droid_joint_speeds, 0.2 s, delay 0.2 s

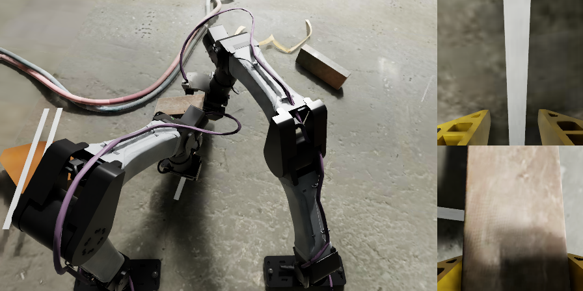R joints 24 138 130 -71 -11 -59, 456 2 84, 8 25 -96, 99 -12 5, 71. L joints -29 103 61 -47 0 -12, 264 82 15, 1 -1 -100, -29 -96 1, 38. Camera 18 15 702, 43 -5 -90, -2 -100 4

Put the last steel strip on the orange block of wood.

[0.00, 0.00, 0.00, 0.00, 0.00, 0.00, 0.45, 0.00, -0.01, 0.00, -0.02, 0.00, 0.00, 0.64]
